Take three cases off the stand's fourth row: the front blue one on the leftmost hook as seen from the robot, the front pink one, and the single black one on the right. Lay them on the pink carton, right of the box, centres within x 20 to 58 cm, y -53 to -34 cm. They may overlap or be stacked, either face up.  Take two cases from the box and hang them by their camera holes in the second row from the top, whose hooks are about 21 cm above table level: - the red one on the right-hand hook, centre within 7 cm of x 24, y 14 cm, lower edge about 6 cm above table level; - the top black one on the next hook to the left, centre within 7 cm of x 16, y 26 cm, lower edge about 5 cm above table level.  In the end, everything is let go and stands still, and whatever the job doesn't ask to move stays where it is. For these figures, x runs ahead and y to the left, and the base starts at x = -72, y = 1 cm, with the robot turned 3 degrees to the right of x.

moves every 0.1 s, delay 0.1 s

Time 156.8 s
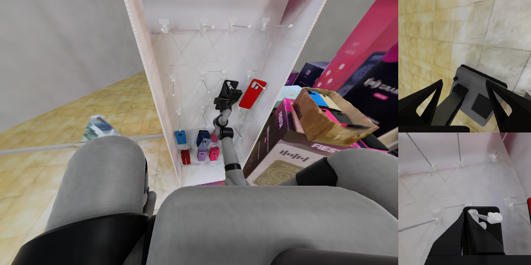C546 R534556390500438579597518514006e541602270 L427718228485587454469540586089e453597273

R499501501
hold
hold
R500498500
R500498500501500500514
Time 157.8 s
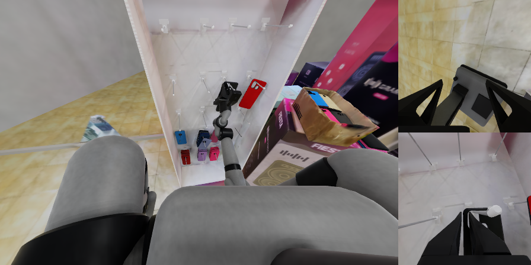C546 R534557390500438579597518514015e541603269 L427718228485587454469540586089e453597273

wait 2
R500502494
R501505488
R501505490e506504491 Le501500500
R498503495e512503497 Le501500500
R501503491
R501500492e509503495 Le501500500
R503502488
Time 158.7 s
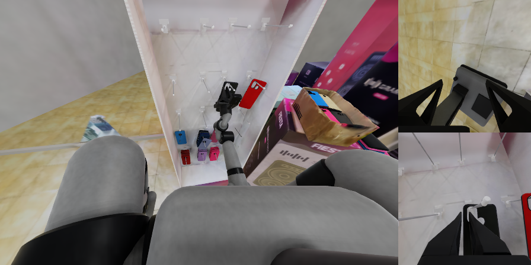C546 R534559387499438579598517514015e544604266 L427718228485587454469540586089e453597273

R501504492e511503493 Le501500500
R506507483500500498500
R511509474500500495500
R513511471500500495500e508509468
R509516477498500496500e503507471
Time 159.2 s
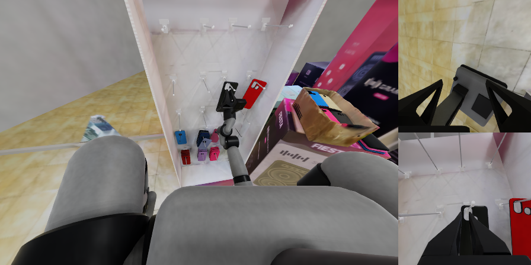C546 R537560378497437577598512514015e550607260 L427718228485587454469540586089e453597273

R508513481498501497500
R504505488
R504505491500500498500
R504504490500500498500
R505504489500500498500
